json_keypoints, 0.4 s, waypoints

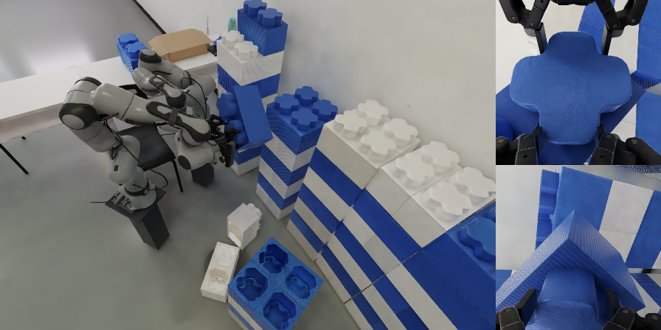R 397 59 919, 22 93 -30, 5 -32 -95, 78. L 310 109 898, 89 45 -10, 6 -33 -94, 55. Camera 830 -780 1866, -26 58 -77, 89 46 5
{"right": {"points": [370.5, -51.7, 954.8, 394.7, 75.2, 964.6, 400.0, 43.7, 872.4]}, "left": {"points": [203.5, 55.0, 910.6, 312.0, 96.7, 862.8, 307.7, 121.5, 933.2]}}

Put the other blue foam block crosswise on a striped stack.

{"right": {"points": [360.5, -96.6, 969.0, 384.8, 30.3, 979.5, 390.8, -0.9, 887.0]}, "left": {"points": [202.2, 51.0, 910.1, 309.9, 98.9, 881.5, 307.9, 110.4, 914.9]}}
